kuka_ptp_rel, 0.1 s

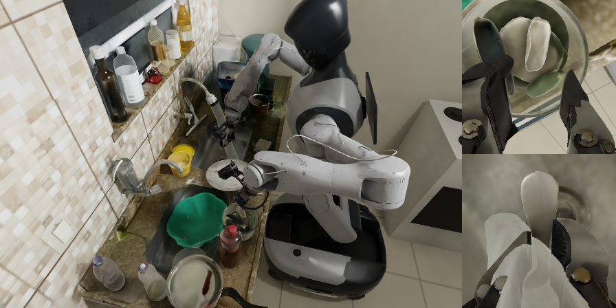R joints 27 -71 -45 -97 15 -1 28, 421 -15 154, 16 38 -91, 92 -38 0, 13. L joints 21 36 -23 -134 -6 -25 -57, 229 407 302, 24 -16 -96, -56 -83 0, 29. Camera 136 983 1129, 17 -69 -71, -97 -25 1

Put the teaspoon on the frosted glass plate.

R: PTP_REL {A1 1.43, A2 -1.11, A3 1.77, A4 -1.23, A5 2.12, A6 1.53, A7 1.81}
R: GRIP(0.0)
L: GRIP(30.0)
